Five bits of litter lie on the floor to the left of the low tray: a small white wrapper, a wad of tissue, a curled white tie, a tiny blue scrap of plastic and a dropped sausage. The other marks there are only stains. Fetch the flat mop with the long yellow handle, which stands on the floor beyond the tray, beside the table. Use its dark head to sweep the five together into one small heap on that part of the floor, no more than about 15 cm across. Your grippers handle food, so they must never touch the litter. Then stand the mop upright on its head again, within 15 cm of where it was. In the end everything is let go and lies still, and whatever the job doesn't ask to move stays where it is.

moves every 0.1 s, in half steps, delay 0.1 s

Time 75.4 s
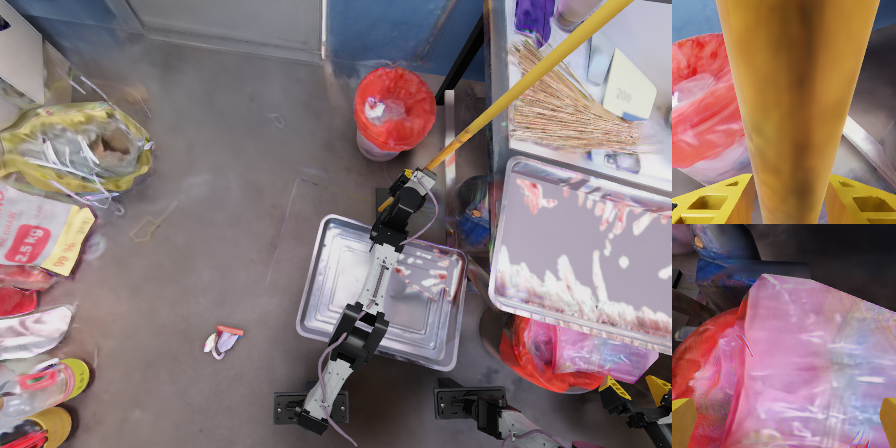C577 R674691202502554584600498498094 L566714335549536580583509445034

L492510485494498503492
L490508483494498503500
L490500483494498503505
L490488483496498502505
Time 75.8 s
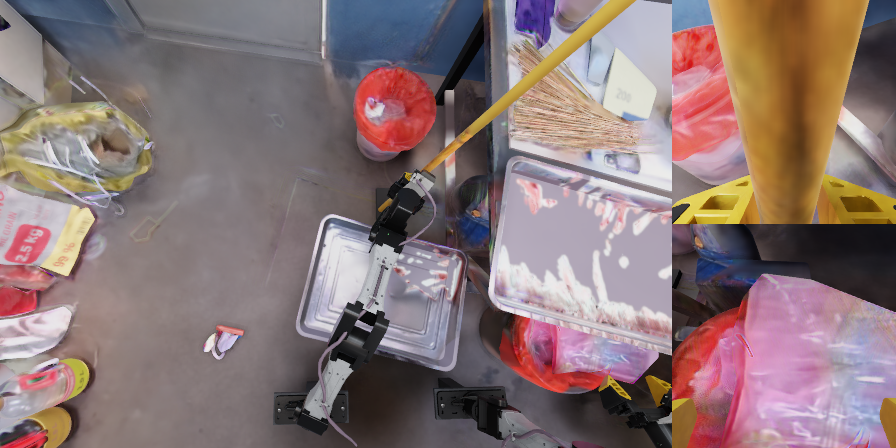C577 R674691202502554584600498498094 L566717334549538579583509445027

L490480483498498502508
L490476483498498500506
L488466483500498500509
L488458483502498500506
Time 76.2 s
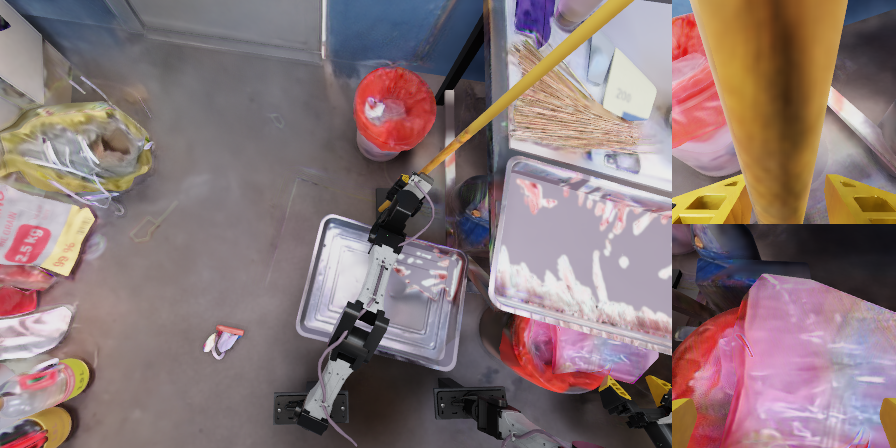C577 R674691202502554584600498498094 L565720333548540578583509444038

L488452483504498499513
L490442485506498499511
L485432476506498497540
L478428469506498497540
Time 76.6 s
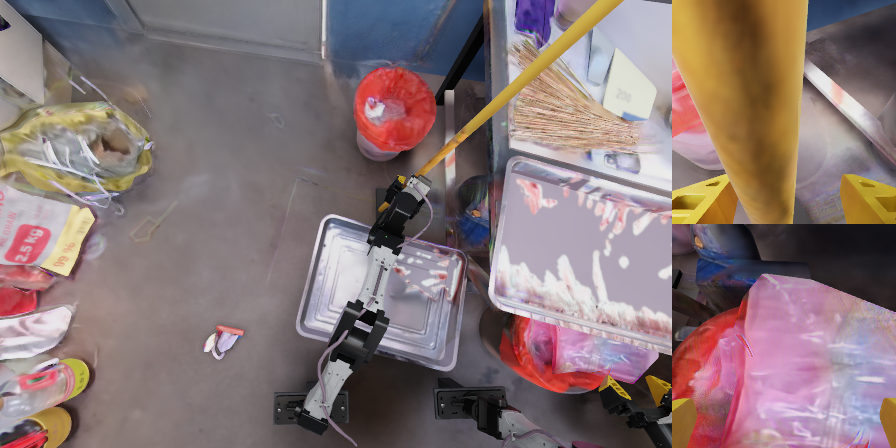C577 R674691202502554584600498498094 L564722331548541578583508444070

L467416448506498497523
L457406433506498497506
L449390418506498497500
L444380410506498497500
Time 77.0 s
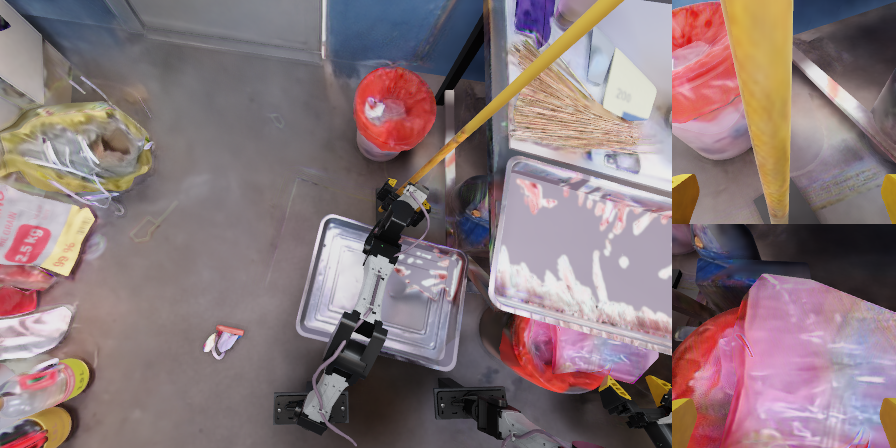C577 R674691202502554584600498498094 L559716322548541577583508445093

L446378412506498499500
L449386416506498499500
L457410429
L464436440
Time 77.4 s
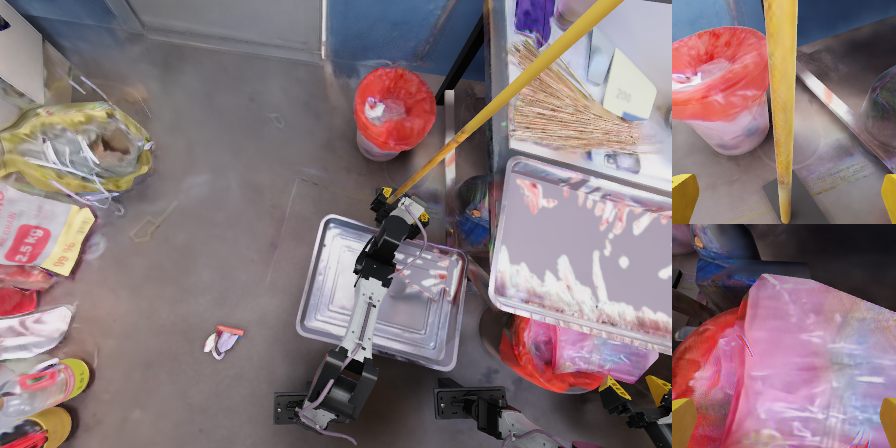C577 R674691202502554584600498498094 L552699311548538579583509445093

L475464461
L482480472
L487486477
L487486477
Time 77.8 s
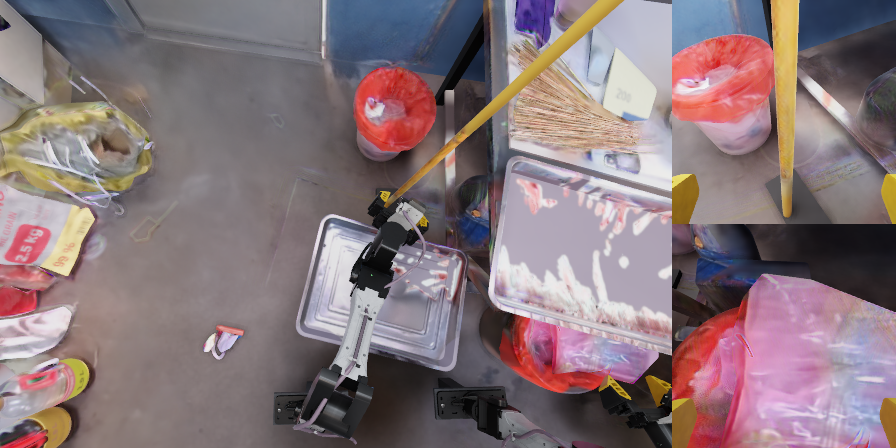C577 R674691202502554584600498498094 L551697309548538579583509445093

L487484479
L490478485
L493480491
L495492495
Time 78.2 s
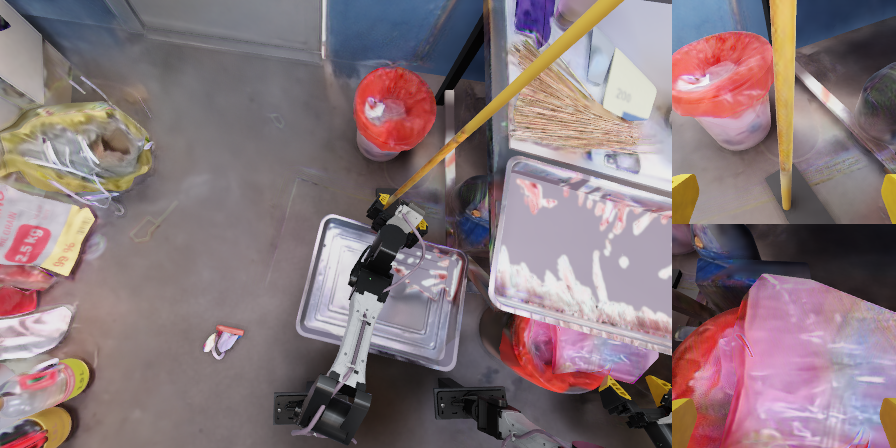C577 R674691202502554584600498498094 L550694306548538579583509445093

L498504498
L498510500
L498506502
L498506502
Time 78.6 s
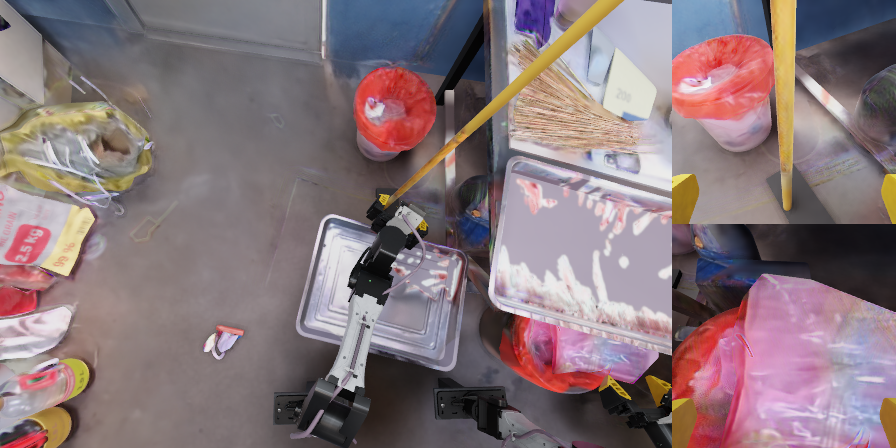C577 R674691202502554584600498498094 L549694306548538579583509445093

L498504502
L500504502
L500504502
L500504502
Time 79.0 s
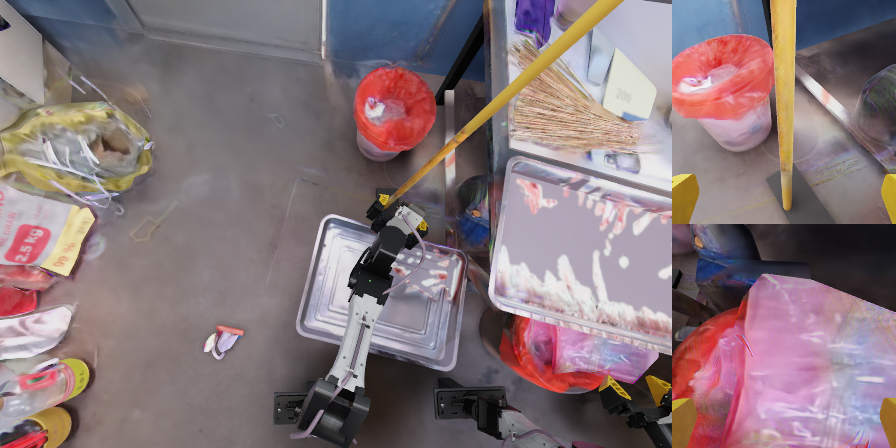C577 R674691202502554584600498498094 L549694306548538579583509445093

L500504500
hold
hold
hold
